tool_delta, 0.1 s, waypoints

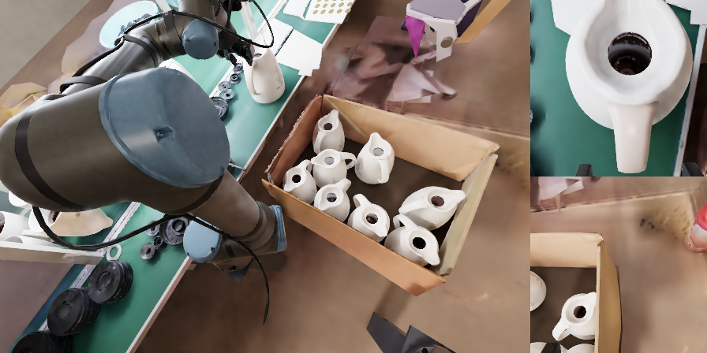R 459 330 68, 24 87 43, 84 3 -54, 88. L -214 520 662, 9 96 27, 95 0 -32, 56. Camera 764, -23 89 40, 97 25 0

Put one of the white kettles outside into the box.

R500500500 L499500565500500499499
